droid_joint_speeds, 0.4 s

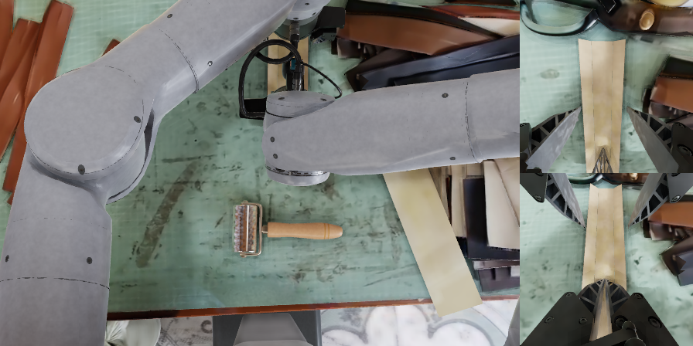R joints 3 -66 -34 -109 149 -13 -60, 405 -39 14, 43 -2 -90, -6 -100 0, 0. L joints 12 -92 7 -45 -164 44 73, 489 -45 22, 0 1 -100, -5 -100 -1, 71. Camera 155 12 909, 15 -1 -99, -4 -100 0

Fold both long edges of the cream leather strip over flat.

[0.00, 0.00, 0.00, 0.00, 0.00, 0.00, 0.00, 0.99, 0.04, 0.00, -0.09, 0.02, 0.06, 0.02, 0.04, 0.12]
